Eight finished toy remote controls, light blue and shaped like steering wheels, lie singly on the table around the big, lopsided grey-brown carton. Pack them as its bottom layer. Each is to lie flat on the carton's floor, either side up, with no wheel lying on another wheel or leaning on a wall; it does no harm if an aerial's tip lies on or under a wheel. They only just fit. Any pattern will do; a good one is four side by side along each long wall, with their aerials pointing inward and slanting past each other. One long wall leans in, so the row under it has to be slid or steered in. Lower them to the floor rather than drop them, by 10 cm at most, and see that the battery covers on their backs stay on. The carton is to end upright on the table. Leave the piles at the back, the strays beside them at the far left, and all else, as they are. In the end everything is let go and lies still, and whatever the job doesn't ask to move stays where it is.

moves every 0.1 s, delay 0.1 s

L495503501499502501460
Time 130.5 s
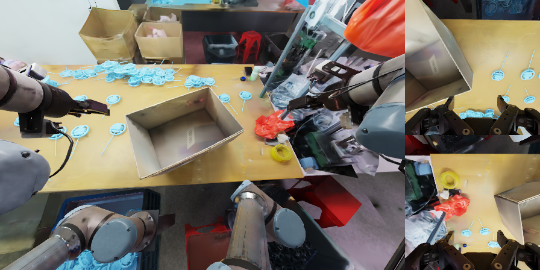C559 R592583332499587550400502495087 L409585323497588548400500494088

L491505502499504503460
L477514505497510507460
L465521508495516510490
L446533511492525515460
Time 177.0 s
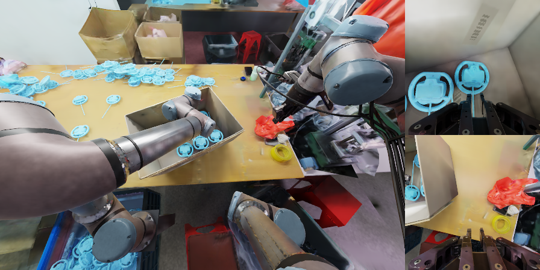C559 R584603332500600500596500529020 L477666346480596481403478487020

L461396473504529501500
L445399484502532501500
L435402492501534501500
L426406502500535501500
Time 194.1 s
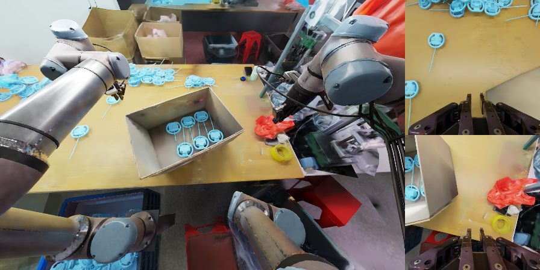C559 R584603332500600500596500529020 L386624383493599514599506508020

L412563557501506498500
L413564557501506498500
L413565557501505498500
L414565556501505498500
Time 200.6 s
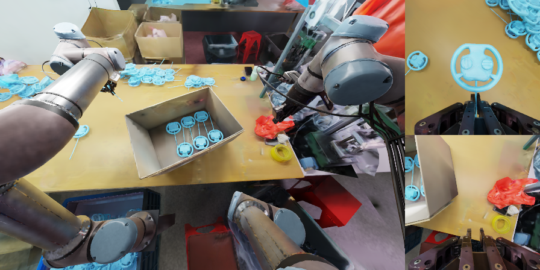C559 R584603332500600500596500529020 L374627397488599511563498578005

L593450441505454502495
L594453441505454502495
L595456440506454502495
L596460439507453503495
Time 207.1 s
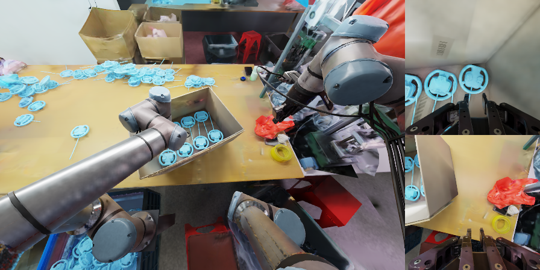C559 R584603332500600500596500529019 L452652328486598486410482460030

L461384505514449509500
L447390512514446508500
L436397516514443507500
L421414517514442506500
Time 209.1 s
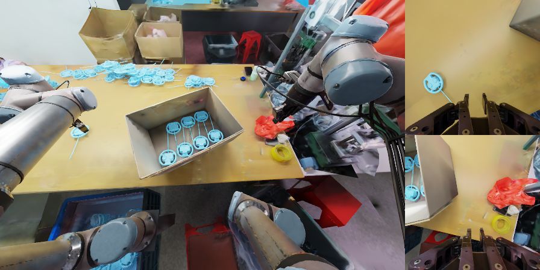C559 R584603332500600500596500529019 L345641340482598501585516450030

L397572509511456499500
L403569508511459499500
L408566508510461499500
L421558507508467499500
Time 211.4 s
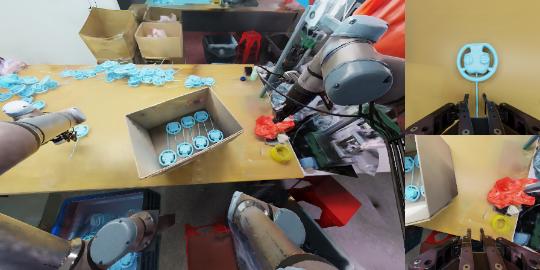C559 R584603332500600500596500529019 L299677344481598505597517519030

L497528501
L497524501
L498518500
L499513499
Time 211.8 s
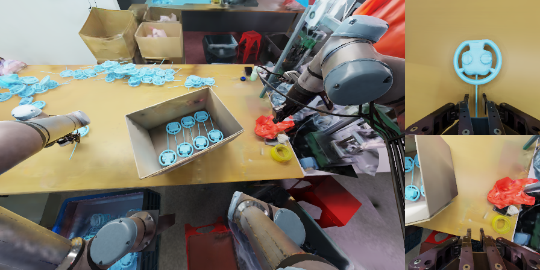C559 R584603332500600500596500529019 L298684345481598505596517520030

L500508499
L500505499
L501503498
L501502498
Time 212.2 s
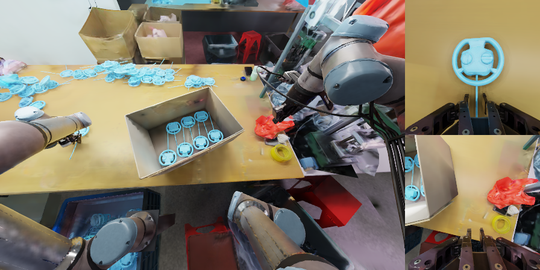C559 R584603332500600500596500529019 L297686345481598505596517520030

L501501498
hold
hold
hold
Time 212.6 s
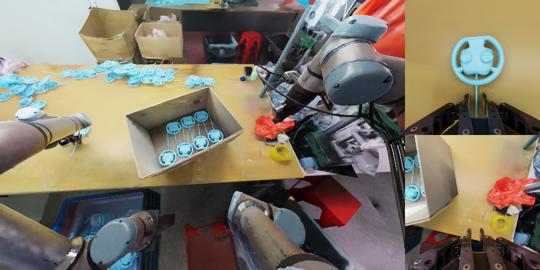C559 R584603332500600500596500529019 L298687345482598505596517520030

hold
hold
L500499501500500500470
L500499501500500500470
L500499501500500500470
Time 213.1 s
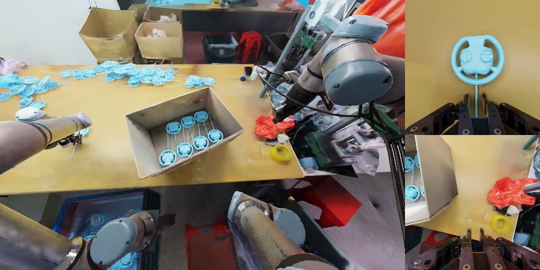C559 R584603332500600500596500529019 L298687345482598505596517520030

hold
L499492501500500500482
L498486501
L500471501
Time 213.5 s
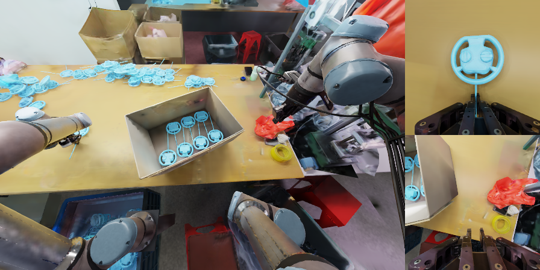C559 R584603332500600500596500529019 L298686345482598505596517520004

L502458500
L515438496500499501496
L526422493
L545413489
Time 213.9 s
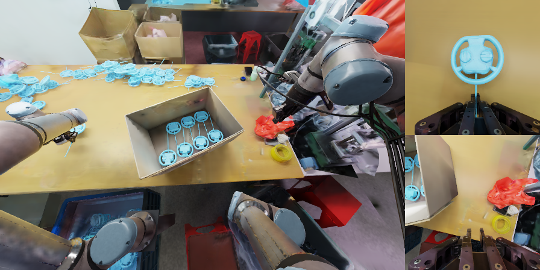C559 R584603332500600500596500529019 L298677344481598505596517521004

L560410484500499502496
L574414480
L584418477500499503496
L592424475500498503496
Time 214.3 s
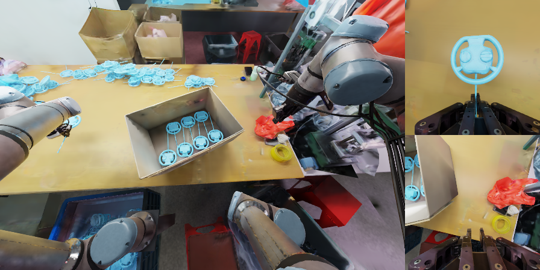C559 R584603332500600500596500529019 L311655342480598505596519521004

L596428474500498503496
L600433473499498503496
L602436472499498503496
L604440471499499503496
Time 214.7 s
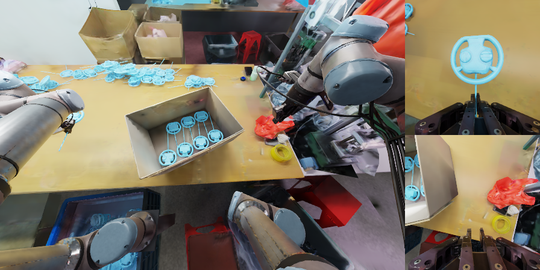C559 R584603332500600500596500529019 L334637336477597504595521523004

L605442471499499503496
L606445471499499503496
L607447471499499503496
L608450471499499503496
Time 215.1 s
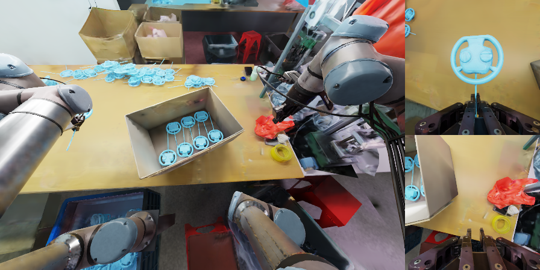C559 R584603332500600500596500529019 L359622330475597503594524524004

L609452470498500504496
L611456470498501504496
L612458471497501504496
L614465472496503504496
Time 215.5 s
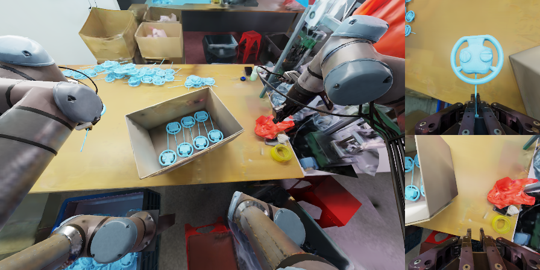C559 R584603332500600500596500529019 L386610324472596502593526524004

L615471473495504503496
L616485475493505503496
L617497477492506503496
L609516482490507503496
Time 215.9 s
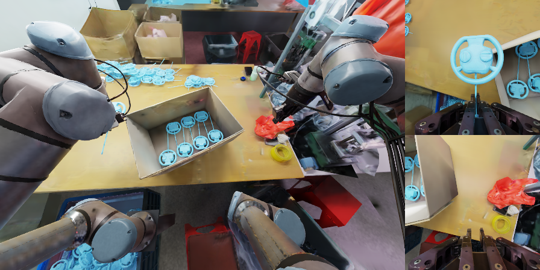C559 R584603332500600500596500529019 L414603318470595499593530520004

L601532487489507503496
L582552498489506502496
L566568507490505502496
L542586519492503502496
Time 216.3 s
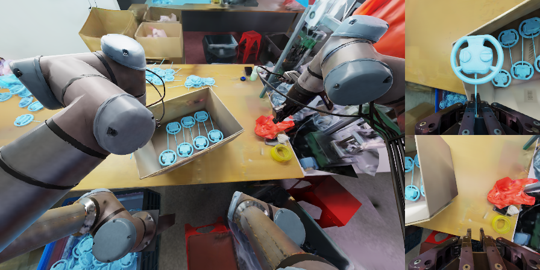C559 R584603332500600500596500529019 L440611316468594492594533511004

L523599528494501502496
L504607535497499503496
L489612539499497503496
L478608540501496503496
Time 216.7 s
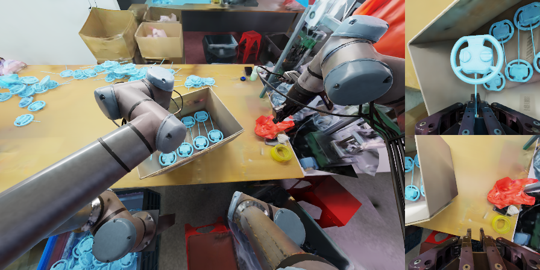C559 R584603332500600500596500529019 L445634323466593488593535509004

L472604539502496503496
L471591535502496503496
L472579530502496503496
L478561523502497502496
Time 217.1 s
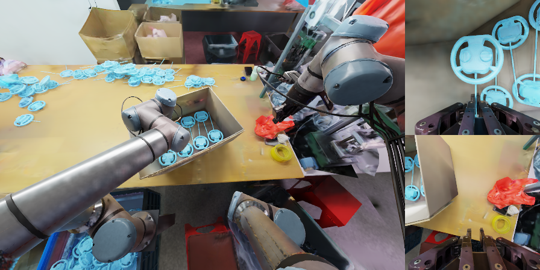C559 R584603332500600500596500529019 L440655331464593489592537513004

L482546517501498502496
L488531510
L493519506
L496511503
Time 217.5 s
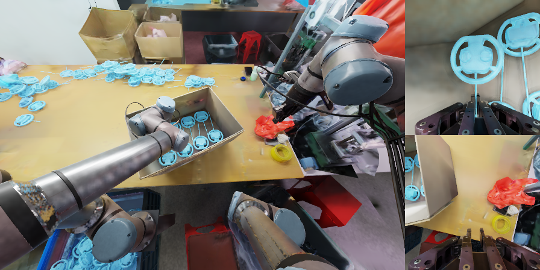C559 R584603332500600500596500529019 L436667336463592489591538515004

L497506501
L498504500
L499503499
L499503499
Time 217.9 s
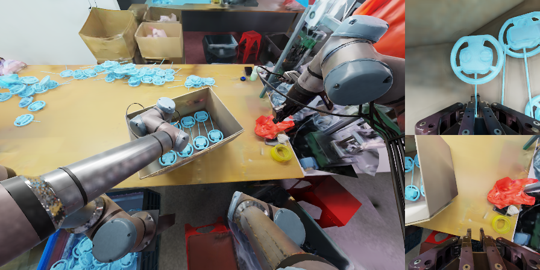C559 R584603332500600500596500529019 L435668337463592489591538515004

L499502499
hold
hold
hold
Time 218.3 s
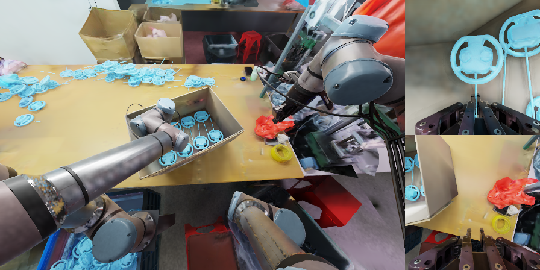C559 R584603332500600500596500529019 L435669336463592489591539515004

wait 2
L498503502
L495506505
L493514508500501499496
L491521511
L492526512
L494529512
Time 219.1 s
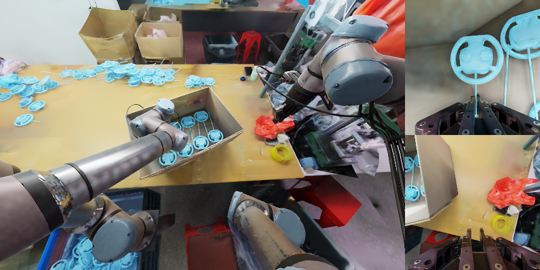C559 R584603332500600500596500529019 L433672338463592489591538515004

L496527511
L497524509
L498517506
L499512504
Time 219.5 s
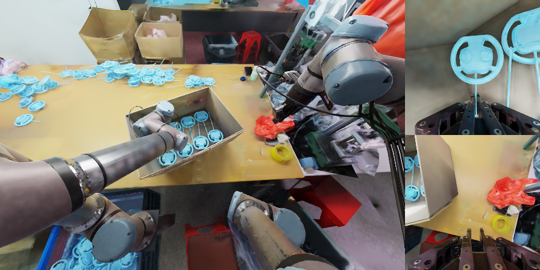C559 R584603332500600500596500529019 L432678341463592489591538514004

L500507502
L500504501
L500502501
hold
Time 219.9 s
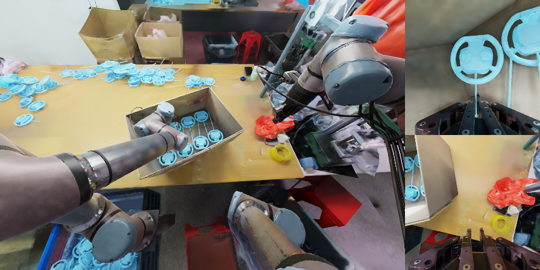C559 R584603332500600500596500529019 L432680341463592489591538514004

hold
L500500500500501500516
L500500500500501500516
L503494499500500500516
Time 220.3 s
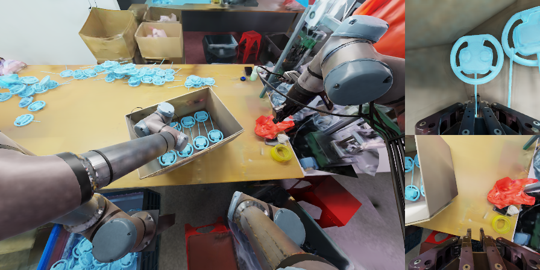C559 R584603332500600500596500529019 L432680341463592489591538514004

L505488498500500500516
L512474494500500500509
L519461492
L531442487501501498500
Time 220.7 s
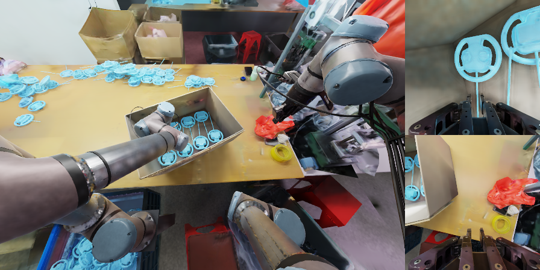C559 R584603332500600500596500529019 L433677341463592489591538514020

L540427482502501497500
L550413480503502494500
L556404478504502492500
L561398481505501488500
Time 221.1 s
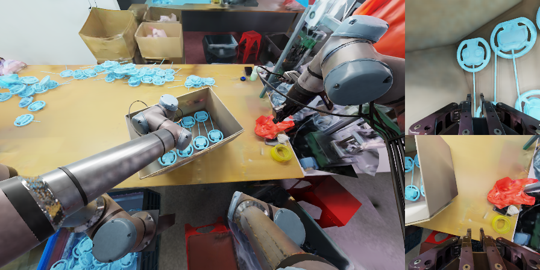C559 R584603332500600500596500529019 L441663337465593490592536513020

L563394483505501485500
L564392488505500483500
L565392491505499481500
L561397494505499481500
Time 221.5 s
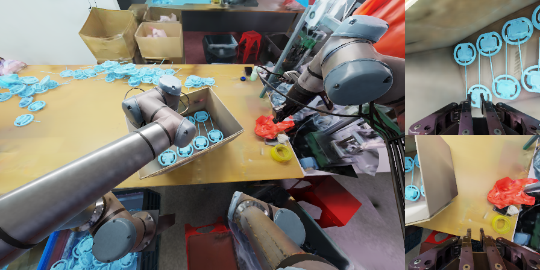C559 R584603332500600500596500529019 L458635334477597495596523514020

L557403496504499481500
L549417498504499483500
L542428499503499485500
L532445499502499488500
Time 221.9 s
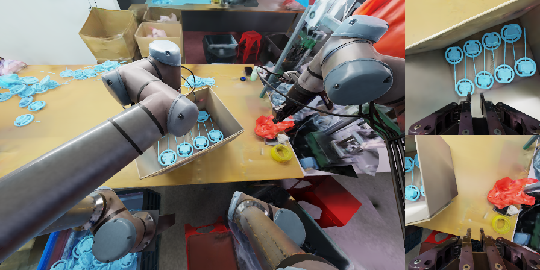C559 R584603332500600500596500529019 L470616333490600498598510515020

L524458499502499491500
L516473499501500494500
L509483499501500496500
L505490499
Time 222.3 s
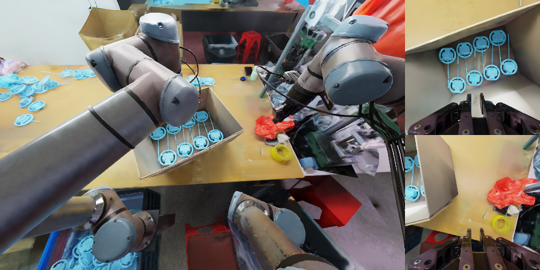C559 R584603332500600500596500529019 L477605333498600500599502516020

L503494499
L502496499
L501497499
L501497499
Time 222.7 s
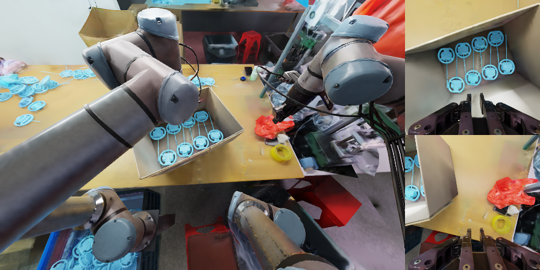C559 R584603332500600500596500529019 L477604333500600500599500516020

hold
hold
hold
hold
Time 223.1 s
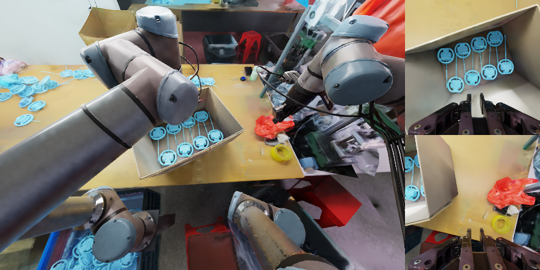C559 R584603332500600500596500529019 L478603333500600500599500516020

hold
hold
hold
hold
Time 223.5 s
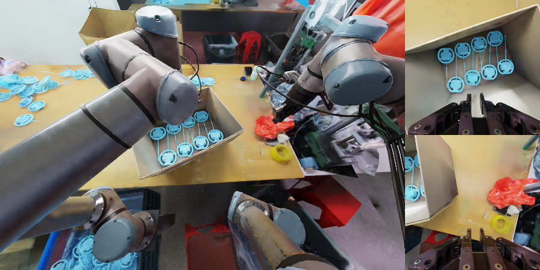C559 R584603332500600500596500529019 L478603333500600500599500516020

hold
hold
hold
hold
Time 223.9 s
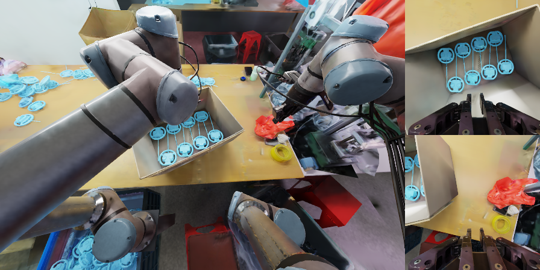C559 R584603332500600500596500529019 L478603333500600500599500516020

hold
hold
hold
hold
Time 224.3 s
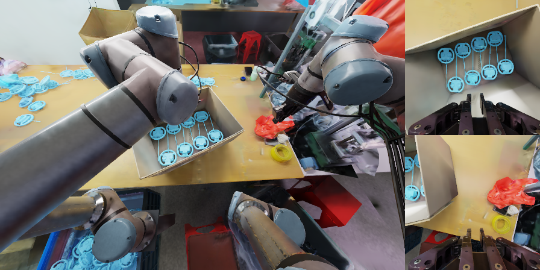C559 R584603332500600500596500529019 L478603333500600500599500516020

done
